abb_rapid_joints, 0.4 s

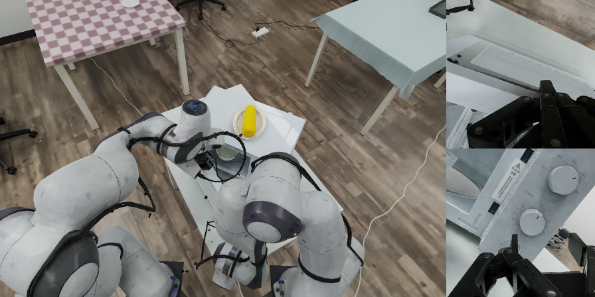R joints 47 28 28 -158 -82 78 -31, 292 -126 114, 91 -42 0, -34 -74 57, 62. L joints -40 -27 15 -149 11 122 3, 363 122 251, 2 3 -100, 59 81 3, 0. Camera -135 28 1129, 56 1 -83, 4 -100 2
T_ROB_R: MoveAbsJ [46.7,28.2,28.1,-158.2,-81.7,77.8,-30.7], vmax, fine, tool0;
T_ROB_R: g_MoveTo 62.1;
T_ROB_L: MoveAbsJ [-39.6,-27.4,15.2,-148.6,10.8,122.1,3.4], vmax, fine, tool0;
T_ROB_L: g_MoveTo 0.1;

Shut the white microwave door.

T_ROB_R: MoveAbsJ [46.9,29.0,28.1,-157.4,-81.5,77.4,-30.7], vmax, fine, tool0;
T_ROB_R: g_MoveTo 62.4;
T_ROB_L: MoveAbsJ [-43.1,-14.9,14.9,-138.0,4.8,123.6,2.9], vmax, fine, tool0;
